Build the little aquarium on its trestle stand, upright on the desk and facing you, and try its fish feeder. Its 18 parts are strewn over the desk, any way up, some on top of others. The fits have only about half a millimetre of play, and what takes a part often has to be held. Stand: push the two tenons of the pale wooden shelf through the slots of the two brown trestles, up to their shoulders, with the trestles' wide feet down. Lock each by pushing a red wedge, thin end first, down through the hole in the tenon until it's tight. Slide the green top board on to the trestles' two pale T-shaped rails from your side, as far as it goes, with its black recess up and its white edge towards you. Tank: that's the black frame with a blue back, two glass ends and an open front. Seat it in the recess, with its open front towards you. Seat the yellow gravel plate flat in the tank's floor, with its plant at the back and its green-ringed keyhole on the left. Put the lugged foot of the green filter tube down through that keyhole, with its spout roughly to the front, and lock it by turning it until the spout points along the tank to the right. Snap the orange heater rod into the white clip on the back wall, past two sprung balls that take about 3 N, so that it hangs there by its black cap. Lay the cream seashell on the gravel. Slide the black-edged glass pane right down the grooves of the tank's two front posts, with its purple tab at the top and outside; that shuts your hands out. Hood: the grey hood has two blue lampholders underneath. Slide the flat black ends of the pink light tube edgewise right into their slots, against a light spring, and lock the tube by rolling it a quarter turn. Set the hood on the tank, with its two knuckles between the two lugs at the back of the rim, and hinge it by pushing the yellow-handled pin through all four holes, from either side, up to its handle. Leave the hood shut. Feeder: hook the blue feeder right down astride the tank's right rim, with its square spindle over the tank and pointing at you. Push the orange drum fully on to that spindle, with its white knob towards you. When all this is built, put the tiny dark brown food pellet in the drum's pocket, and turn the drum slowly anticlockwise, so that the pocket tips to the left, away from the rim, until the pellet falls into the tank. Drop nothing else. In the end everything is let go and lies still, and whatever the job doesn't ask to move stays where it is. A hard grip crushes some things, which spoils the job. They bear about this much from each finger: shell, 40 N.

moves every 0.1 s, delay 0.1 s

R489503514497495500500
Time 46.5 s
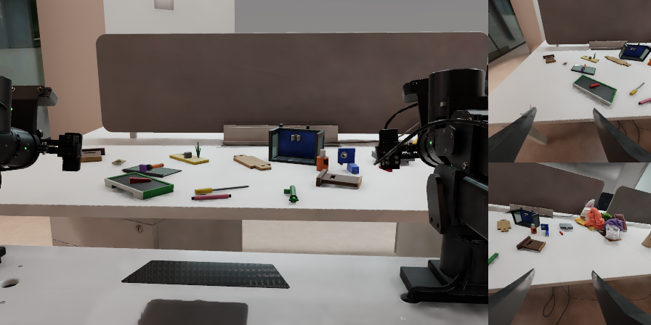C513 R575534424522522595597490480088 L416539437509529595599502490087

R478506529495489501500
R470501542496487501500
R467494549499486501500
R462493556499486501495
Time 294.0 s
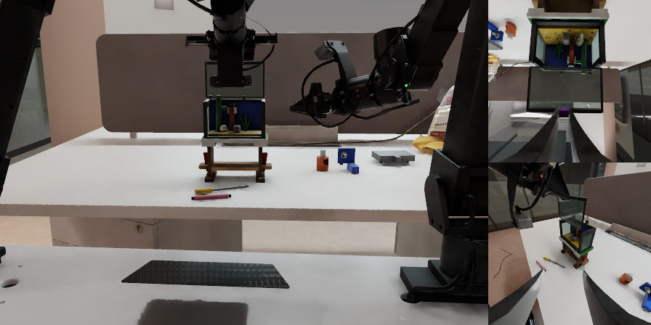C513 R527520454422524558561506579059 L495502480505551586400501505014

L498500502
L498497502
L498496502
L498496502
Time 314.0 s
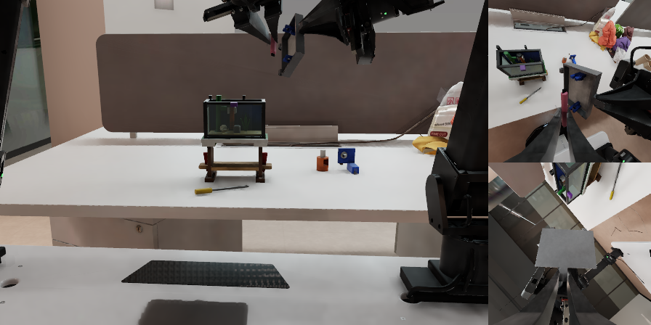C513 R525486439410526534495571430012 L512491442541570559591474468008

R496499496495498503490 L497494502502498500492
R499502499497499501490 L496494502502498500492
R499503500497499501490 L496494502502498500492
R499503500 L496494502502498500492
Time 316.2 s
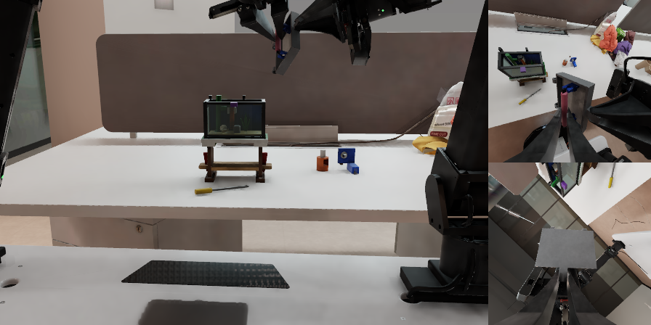C513 R524486438409526532494568427012 L514490443538569562593475471008

L510503501
L508502500
L505501500
L504501500
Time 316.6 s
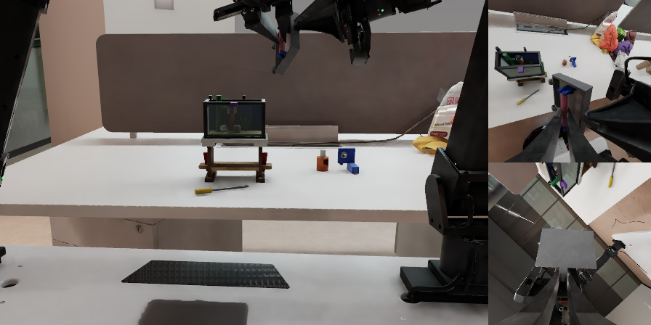C513 R524486438408525531494568427012 L515491443538569562593475472008

L504501500
L504501500
L503501500
L503500500
L503500499
L502500499
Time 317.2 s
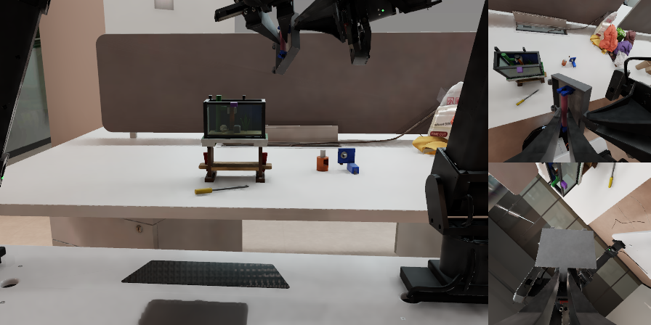C513 R524486438408526531494568427012 L516491443538569562592475472008

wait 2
L501500499500506494492
L501500499499511489492
L502498499499514485492
L502497500499514485492
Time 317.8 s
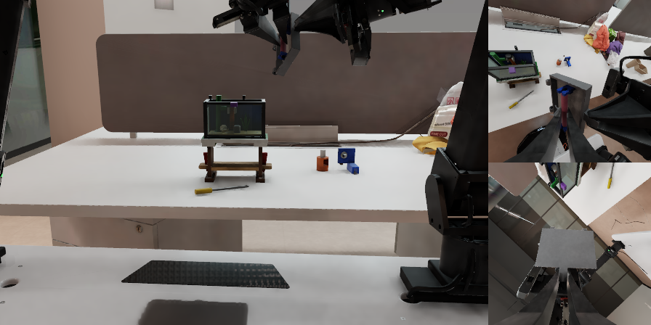C513 R524486438409526531494568427012 L516492443552565556586464463008

L502497499499515485492
L502497499499515485492
L502497499500514485492
L502497498500514484492
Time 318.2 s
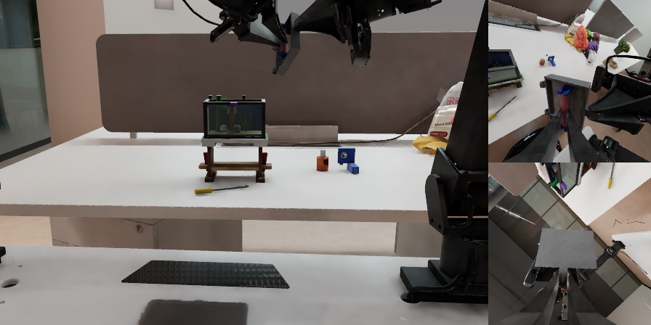C513 R524486438409526531494568427012 L516492444572554544570449450008

L502497498499514484492
L502497498499515484492
L502497498499515484492
L501497498499514484492
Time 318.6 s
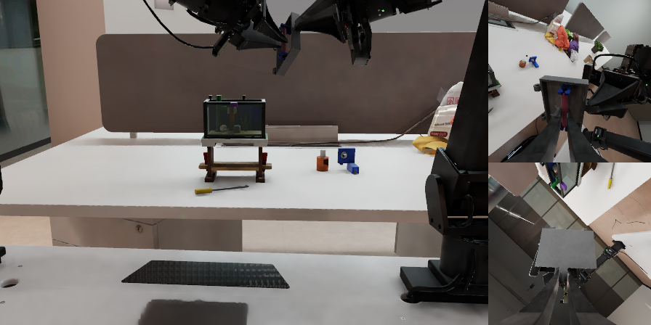C513 R524486438409526532494568427012 L517492444588538529548436440008

L501497497499514485493
L501497497498514485493
L501498497498514484493
L501498498498514484493
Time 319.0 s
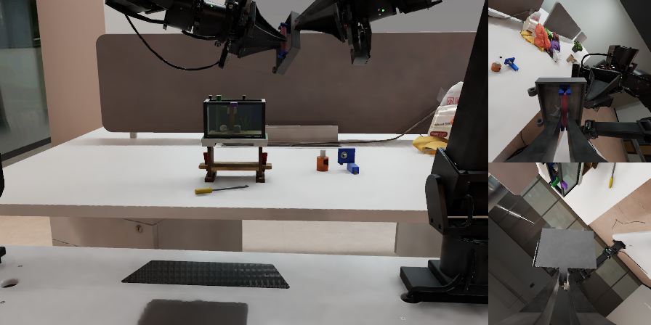C513 R524486438408525531494568427012 L517491443597520513524429434008

L501498498497514484493
L501499498497514485493
L501498498497514485493
L501498498497514485493
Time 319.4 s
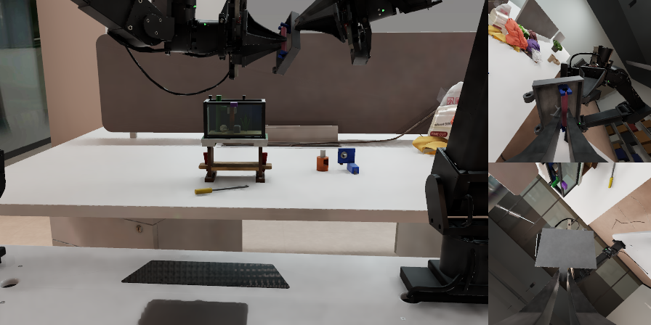C513 R524486438408525531494568427012 L517491443600501494496426433008

L501498498497513485493
L501498498497513485493
L501498498497513486492
L500497498497513486492
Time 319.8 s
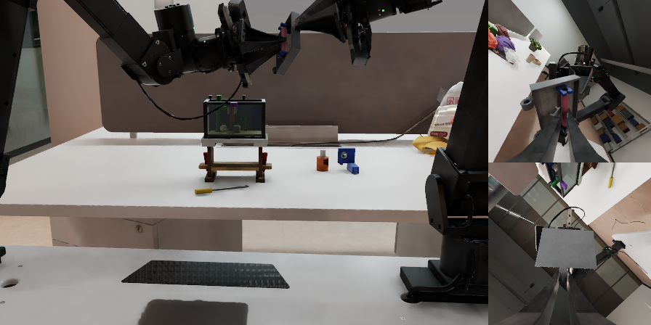C513 R524486438409526531494568427012 L518491443596484478473428436008

L499497498497508491492
L498496498497503496493
L500497499497501500493
R502502501 L501499501497500501493
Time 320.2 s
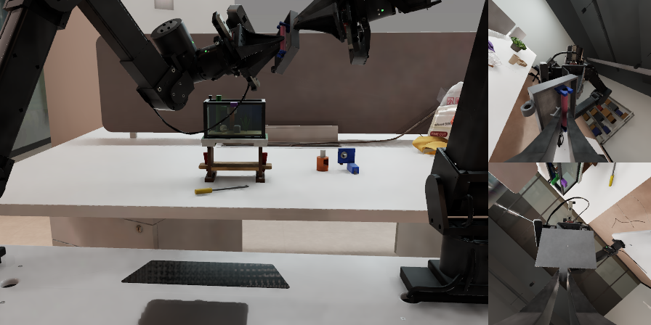C513 R523485438408525530495568427012 L517491442591474469460431439008

R502502502 L502499501497500501492
R502502502 L502499501
R502502502 L502499501
R502502502 L502499501
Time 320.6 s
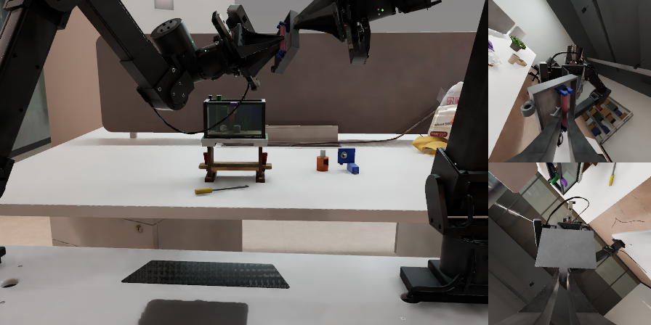C513 R523485438408525530495568427012 L517491442591474469460431440008

R501502501
hold
hold
L500498501
